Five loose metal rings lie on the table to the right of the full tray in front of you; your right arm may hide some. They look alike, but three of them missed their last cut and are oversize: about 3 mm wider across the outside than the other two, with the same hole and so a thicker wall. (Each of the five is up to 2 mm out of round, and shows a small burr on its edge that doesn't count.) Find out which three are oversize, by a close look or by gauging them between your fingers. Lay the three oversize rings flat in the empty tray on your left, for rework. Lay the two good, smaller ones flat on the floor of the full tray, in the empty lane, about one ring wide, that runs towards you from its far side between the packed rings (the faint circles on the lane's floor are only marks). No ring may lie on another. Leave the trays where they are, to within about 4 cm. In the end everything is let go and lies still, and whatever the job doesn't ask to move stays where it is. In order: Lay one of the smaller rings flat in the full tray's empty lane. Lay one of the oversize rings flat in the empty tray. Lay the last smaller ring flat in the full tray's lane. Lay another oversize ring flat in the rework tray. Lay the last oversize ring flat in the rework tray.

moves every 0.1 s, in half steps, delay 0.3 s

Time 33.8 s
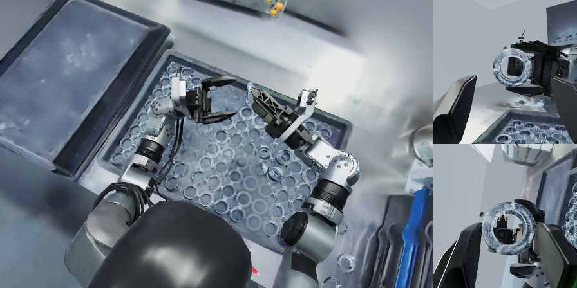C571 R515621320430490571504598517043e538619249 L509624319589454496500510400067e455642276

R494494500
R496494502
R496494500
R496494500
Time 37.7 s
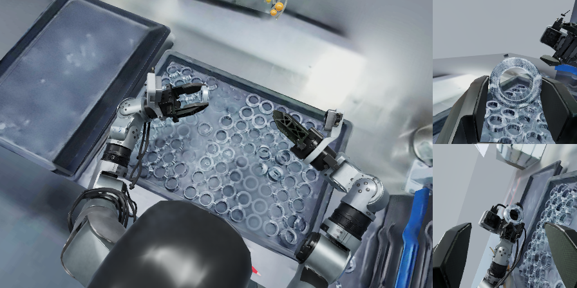C571 R528625309430496572523593528061e546625240 L493634325596477514512489401043e439641272

R537526469502506480500 L432512528483482516490
R541528468500508478500 L432510528483480516490
R546532464497510473500 L423516529481478517490
R543528469496510476500 L431510526485480515490
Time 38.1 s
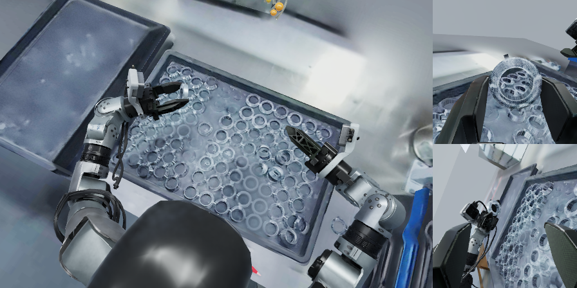C571 R536630303434506574538588527061e551626233 L481638329596491525523479405043e432638271

R541528468496510476500 L428510525485478515490
R547532463496512474500 L422512526482476518490
R542526470496512476500 L433508521485480515490
R543522469496512476500 L431506522485478517490
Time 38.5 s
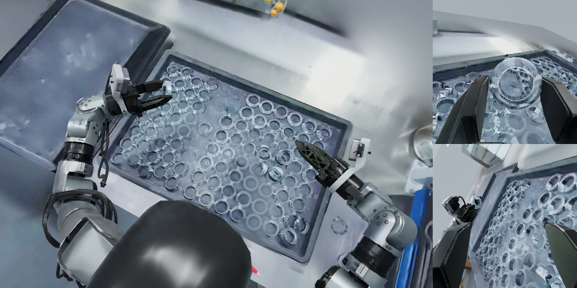C571 R543635298438515577551583524061e553627226 L471641333594505535535473410043e427634270

R547526463495516472500 L423510523482476520490
R543524467495514476500 L435504520487480516490
R541520468494514474500 L434508519485478517490
R549524462492516471500 L425514518481474521490
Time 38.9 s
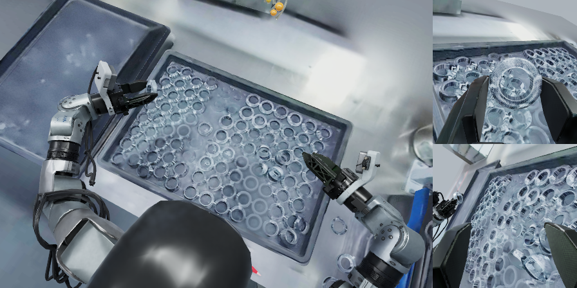C571 R549640292445525580563576519061e554628220 L460644335588520543547468418043e423630270

R557530450490520465500 L409516520477470527490
R556526451490520465500 L409516520477468527490
R553522450490520465500 L412520517477468529490
R553522450490520465500 L417522513477468529490
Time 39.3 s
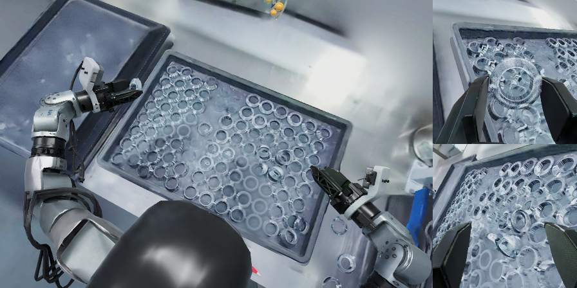C571 R555644286455537582574566511061e555628213 L449647338579535550560467427043e420625270

R552522448489520463500 L420522511477468529490
R552520448489520463500 L424520510480468530490
R550520447489520463500 L428524508478468531490
R550520447487520464500 L431526507478468531490
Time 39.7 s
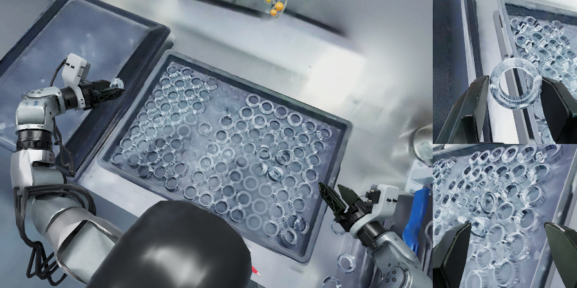C571 R562649277471549582585552500061e554629205 L436651340563555555576469444043e419620272

R548524448487518462500 L435530505479468533490
R546524449487518462500 L435534501479468533490
R537516463490514472500 L452522498486476523490
R533514471491514473500 L458520498487478521490
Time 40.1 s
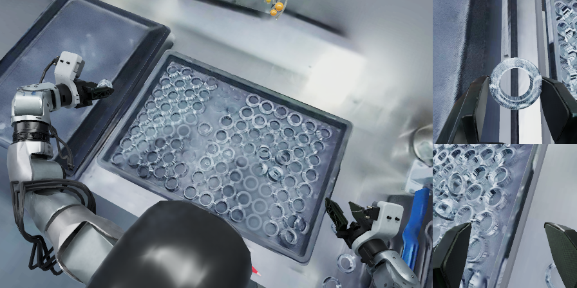C571 R567654269488558580593535489061e552630197 L427656342544570556589476461043e420617275

R531520470492514475500 L462520498487478521490
R529526466490514476500 L467520499487478521490
R524516475492510482500 L470514495489484515490
R520516481493508483500 L474512495493486514490
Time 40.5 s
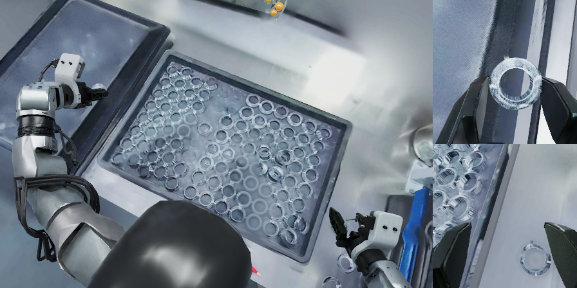C571 R571657264502563577596520481061e549630193 L421660342527580553595486474043e422616277

R520520481492508486500 L477510497495488513490
R519522479491508484500 L480512498495488513490
R519520479491508484500 L483508501496488512490
R518520480492508486500 L482510499495488513490
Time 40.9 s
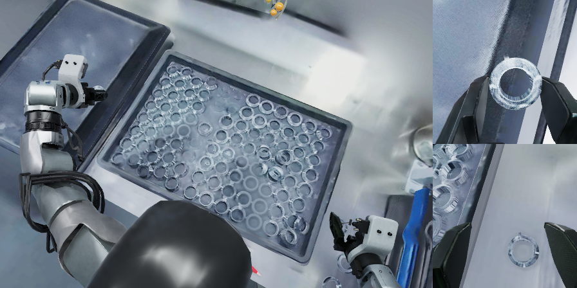C571 R573660262509565575597512478061e547631190 L419664342516585550598492482043e424616279

R518520480492508486500 L480510498495486513490
R516518481493508488500 L482504499496490510490
R515512483494506492500 L481502495496492506490
R515506485495506493500 L481498497498494505490
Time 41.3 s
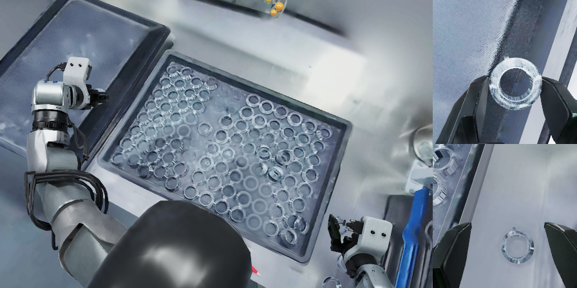C571 R574662261515566573597505476061e546632190 L419666342509587548599497486043e425618280

R515504483495506493500 L484498498
R515504483496506495500 L485496500
R514504486496504495500 L487496499
R515506485496504495500 L485496500
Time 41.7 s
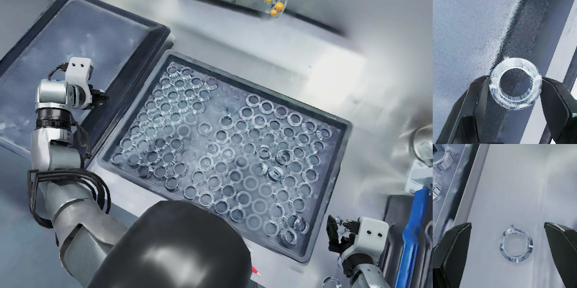C571 R574664260517567573597503475061e545632189 L418667341505589546599500489043e426618281

R515506483496506495500 L487494499
R515504485496506495500 L487496499
R515504483496506495500 L487494499
R515504483496504495500 L487494499
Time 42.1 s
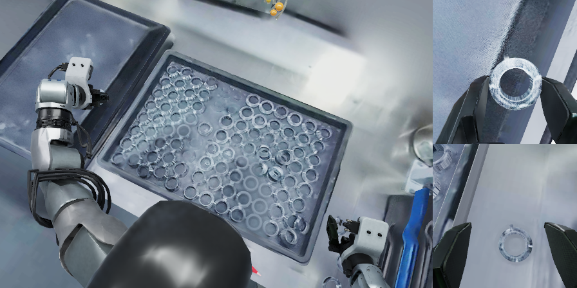C571 R574664260518567573597502475061e545632189 L418667341505589546599500489043e427618281

R515502485496504495500 L487494499
R515502485496504495500 L487494501
R517504482496506495500 L487494501
R515504483496506495500 L487494501
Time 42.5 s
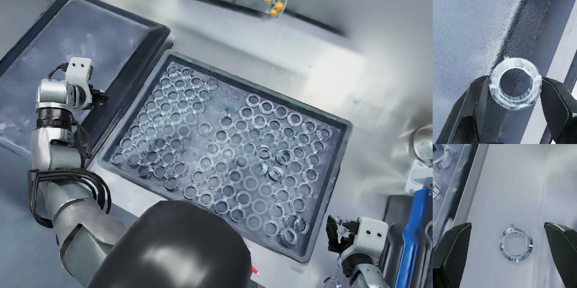C571 R574664260517567573597502475061e545632189 L418667341505589546599500489043e427618281

R515504485496506495500 L485496500
R515504485496504495500 L485496500
R515504485496504495500 L485496500
R515504485496504495500 L487494501
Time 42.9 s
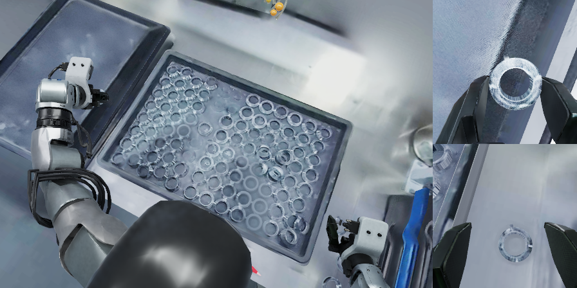C571 R574664260518567573597502475061e545632189 L418667341505589546599500489043e427618281

R515504483496506495500 L487494501
R515504483496506495500 L487494501
R515504485496506495500 L487494499
R515504483496504495500 L487496499
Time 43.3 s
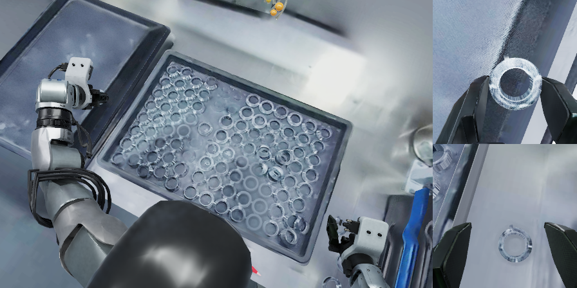C571 R574664260518567573597502475061e545632189 L418667341504589546599501489043e427618281

R515504483496504495500 L487494499
R515504485496504495500 L487494501
R517504484496506495500 L489494500
R517504484496506495500 L487494499
R515504483496506495500 L487494499
R515504483496506495500 L487494501
R515504483496504495500 L487494501
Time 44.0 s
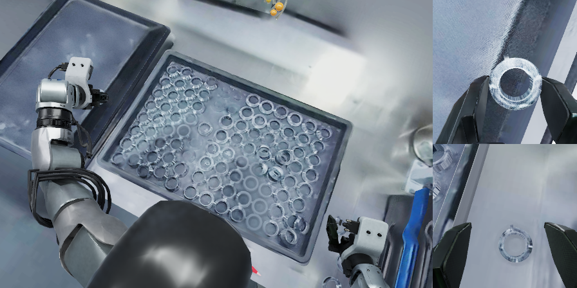C571 R574664260518566573597502475061e545632189 L418667341505589546599501489043e427618281

R515504485496504495500 L487494499
R515504485496506495500 L487496499
R517506482494506496500 L487494499
R515504483494506496500 L487494501
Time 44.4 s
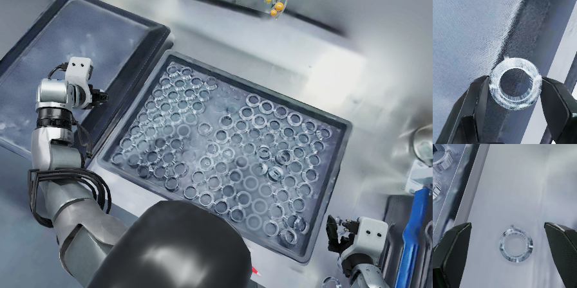C571 R574664260518566573597502475061e545632189 L418667341505589546599500489043e427618281

R515504485496504495500 L489494500
R515502485496504495500 L487494501
R515502485498504494500 L487494501
R515504483496506495500 L489494500
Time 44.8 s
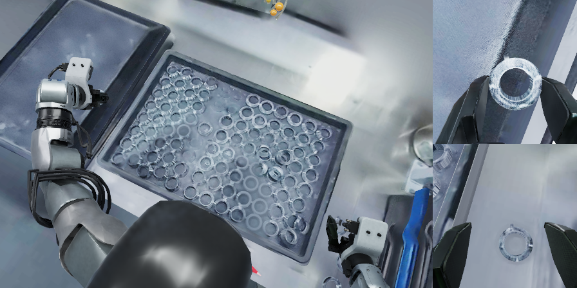C571 R574664260517567572597502475061e545632189 L418667341504589546599501489043e427618281

R515504485496506495500 L487494501
R515504485496506495500 L487494501
R515504485497504497500 L487494501
R515504485497504497500 L487496499
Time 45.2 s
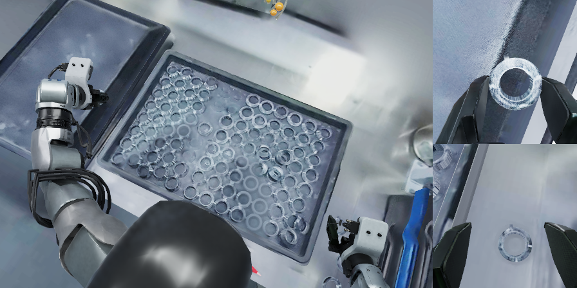C571 R574664260518567572597502475061e545632189 L418667341505589546599501489043e427618281

R515504485496506495500 L487494499
R515502485496506495500 L487494501
R514502486496504495500 L489494500
R514502486496504495500 L487494501
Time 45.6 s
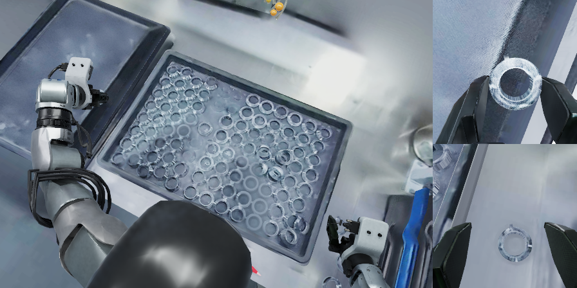C571 R574664260517567572597502475061e545632189 L418667341504589546599501489043e427618281

R514502486496504495500 L487494499
R515502485496504495500 L487494499
R522528476496504495500 L480518499
R530552468498504494500 L474542500
R528566469496506495500 L474548500
R521562476496504495500 L478538498
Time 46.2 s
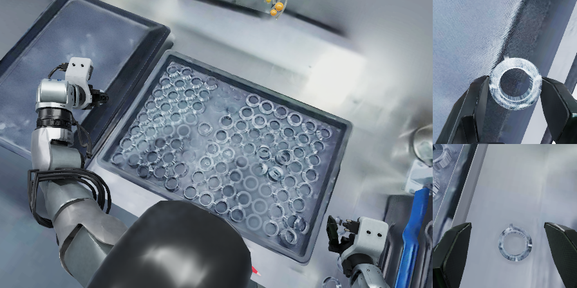C571 R574664260518567572597502475061e545633189 L418667341505589546599500489043e427618281

R514550481496502495500 L480518499
R513540484496502495500 L484506498
R511524485496502495500 L484498498
R510514483496502495500 L487496499
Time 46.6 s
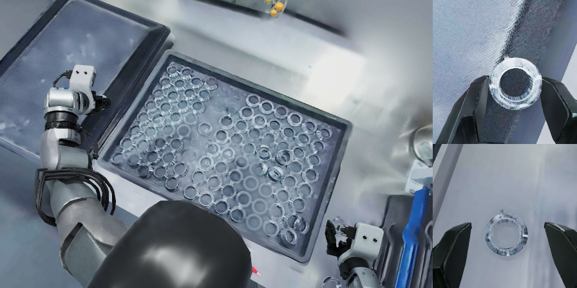C571 R576673258518567572596502473061e543634188 L417675341505589546599500489043e429620282

R510508483496502495464 L487496501501498502519
R510508483494504496464 L487496499501498502519
R509508481494504496476 L486496497501498502515
R509508481494504496485 L486498497
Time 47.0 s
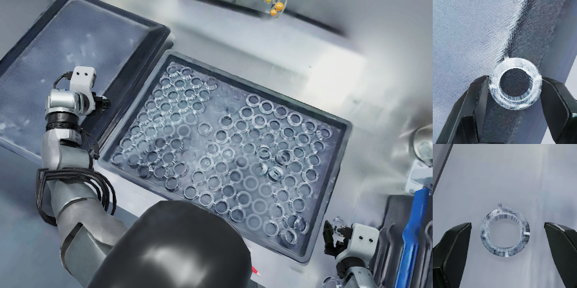C571 R576677258519566573596502474055e542635189 L416676341505589546599500489045e429621282

R509508481494504496485 L488496498
R509508481494502496485 L487496499
R509508481494502496490 L488496498
R509478481497502497490 L487470499
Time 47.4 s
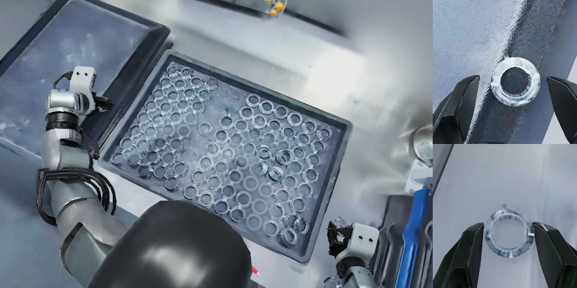C571 R576677258519566573596502474040e542635189 L416676341505588546599500489061e429621282

R510448483499500498490 L487442499
R498410501508492503490 L488412498
R485392521518482508490 L490398498
R471410536518478508490 L491428495
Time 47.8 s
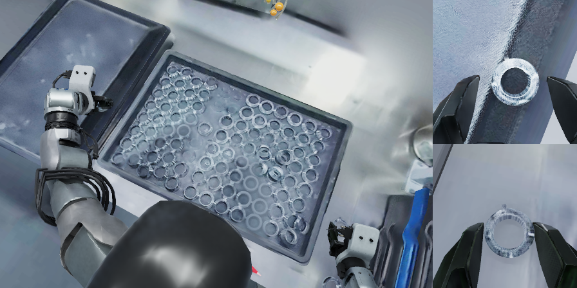C571 R577675258519566573597501474040e543634189 L416673342505588546599501489061e428619282

R464434543516478507490 L495470493
R460452545511480506490 L493496494
R477476523504488505490 L490494498
R472486522503486503490 L488494498
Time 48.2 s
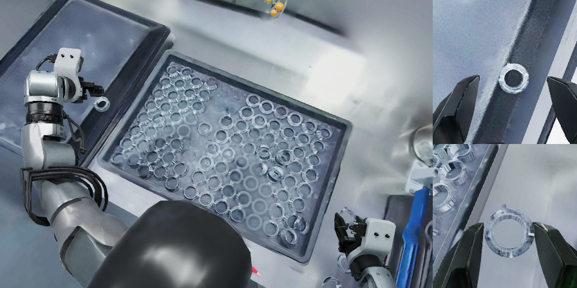C571 R573658264507559581599508486040e546631189 L416660342504588547599501489061e426614282

R463490531503484503490 L486496497
R458488539505482502490 L486496497
R451494540503482503490 L487496499
R450498540503480503490 L487494499
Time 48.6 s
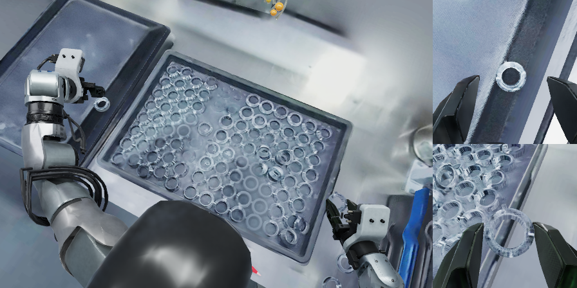C571 R566652272495554584599512498040e549631194 L416660342505588546599501489061e426613282

R451500538502482504490 L487494499
R451502538501482502490 L488494496
R446506537501482502490 L488494498
R451506533501484502490 L487494499
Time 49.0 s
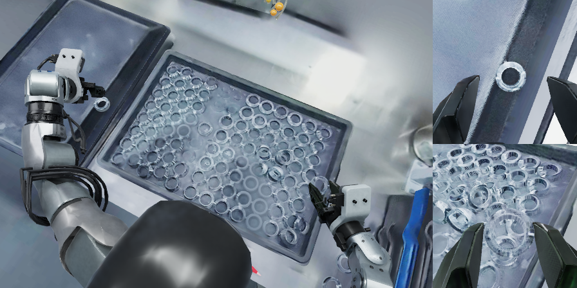C571 R555649281482550585598514513040e551632200 L416660342505588546599500489061e426613282

R450508531500484500490 L487494501
R449508534501482497490 L487494499
R453508532501484497490 L487494499
R448510530500484496490 L487494499
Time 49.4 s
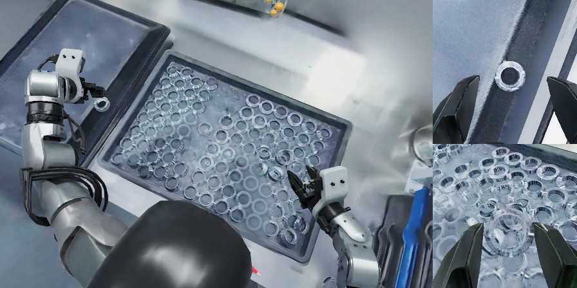C571 R543648288468547583595517527040e551633208 L417660342505589546599500488061e426614281

R441508531500482496490 L487494499
R445508529500482496490 L487494499
R444512527498484496490 L487494499
R440512527498482496490 L487494499
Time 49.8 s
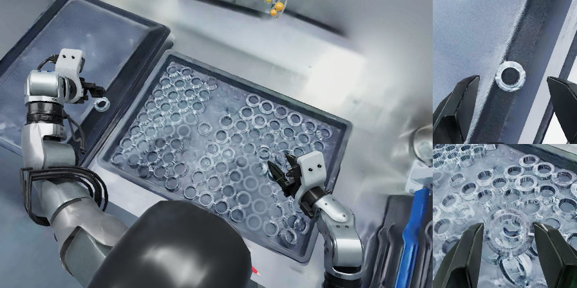C571 R532648294458545578590516539040e550634215 L416660342505589546599500489061e426613282

R436508529500482496490 L488496498
R439512525499482492490 L491496499
R435510525499480492490 L491496499
R433510526499480492490 L491496499
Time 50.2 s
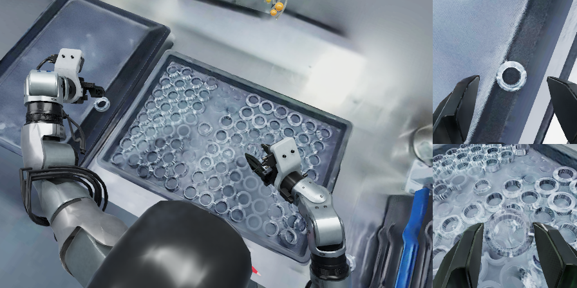C571 R519649299448546572584516551040e548634224 L416659342505589546599500489061e426613281

R430514520498480490490 L491496499
R430516518497480488490 L491496499
R435514516498482486490 L491496499
R445516514498484484490 L491496499
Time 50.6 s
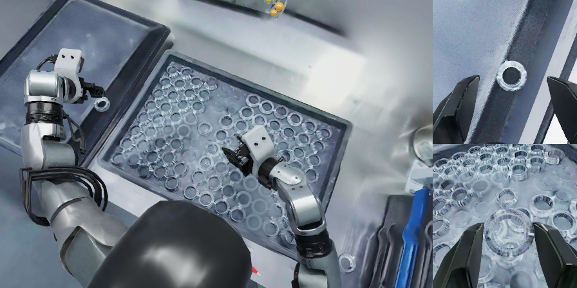C571 R505649303440548563577513563040e544632233 L416660341505589546599500489061e426613281

R454518510498486484490 L491496499
R463518509496488486490 L493498499
R471516508497490488490 L493498499
R486512508499496492490 L494496500
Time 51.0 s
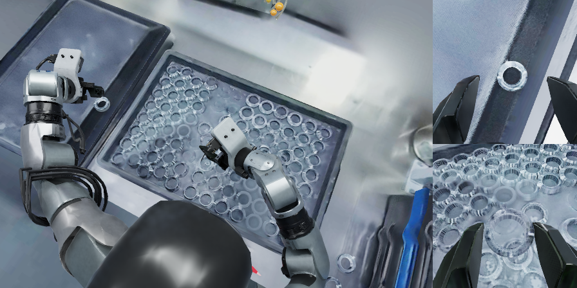C571 R492651305436554554568509573040e539630241 L416659342505588546599500489061e426613281

R490512508501496491490 L494496500
R492512508502494488490 L493498499
R492512508501494487490 L493498499
R494512507502496488490 L493498499
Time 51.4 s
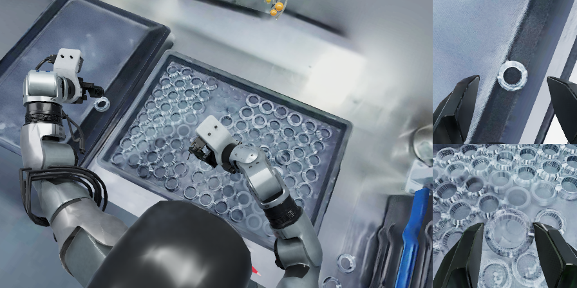C571 R487654306436560548564506577040e536628245 L416659342505588547599500489061e426613281

R494512507500496489490 L496496500
R494512507500496489490 L496496500
R497508508501496491490 L496496500
R500504506 L494496500
